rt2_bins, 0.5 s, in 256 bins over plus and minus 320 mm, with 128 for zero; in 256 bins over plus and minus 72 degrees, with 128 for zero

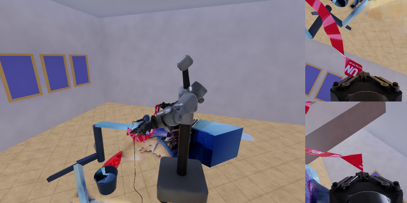R 333 -96 212, 78 60 17, 22 -52 82, 3. L 386 792 340, 85 -15 -50, -1 95 -31, 2. Camera 142 1532 783, 14 -94 -30, -99 -15 0

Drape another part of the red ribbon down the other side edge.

0 128 134 127 126 129 132 255 129 135 127 129 123 130 255
